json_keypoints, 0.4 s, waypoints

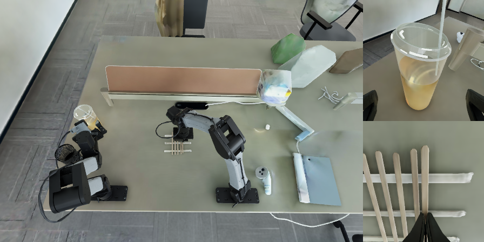R 282 -48 25, 1 1 -100, 4 -100 -1, 5. L 299 427 120, 87 40 -30, 48 -85 23, 98. Camera -180 -26 992, 52 -1 -86, 1 -100 2
{"right": {"points": [281.2, -49.6, 145.3, 281.5, -35.9, 25.5, 282.4, -60.4, 25.2]}, "left": {"points": [194.8, 378.6, 155.2, 326.6, 377.2, 133.1, 270.7, 477.1, 106.3]}}

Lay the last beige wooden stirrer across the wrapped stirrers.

{"right": {"points": [278.3, -52.6, 138.4, 275.7, -34.5, 18.4, 277.1, -71.4, 18.5]}, "left": {"points": [194.8, 378.7, 155.2, 326.7, 377.1, 133.2, 270.6, 477.3, 106.3]}}
